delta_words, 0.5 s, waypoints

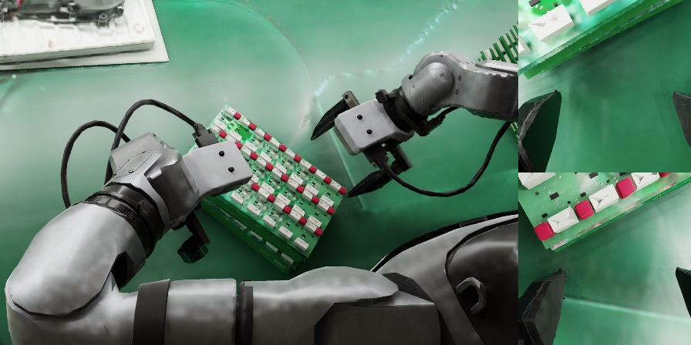R 346 695 414, -35 91 -21, -54 -1 84, 80. L 150 702 308, 38 91 15, 50 -6 -86, 80. Camera 724, 29 84 46, 94 -33 0

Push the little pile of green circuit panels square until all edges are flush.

R left 17 down 7 away 15 ccw 9 tipright 2 close 1 L right 12 near 7 tipaway 1 ccw 12 tipleft 3
